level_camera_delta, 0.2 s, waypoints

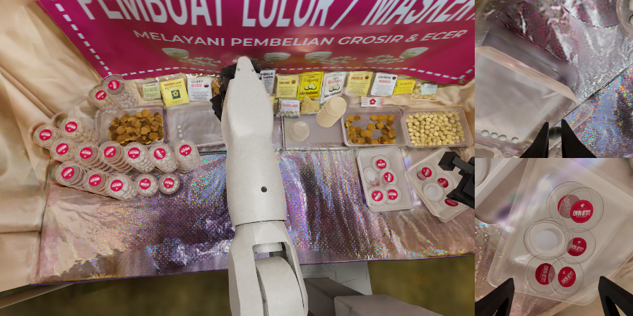R 628 678 124, 12 99 6, 58 -12 81, 74. L -6 696 306, -13 99 -11, 67 0 -75, 11. Base. Camera 775, 3 96 28, 100 -3 0

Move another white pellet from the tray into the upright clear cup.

R500500500500500500501 L557509504508512492498 B500500500
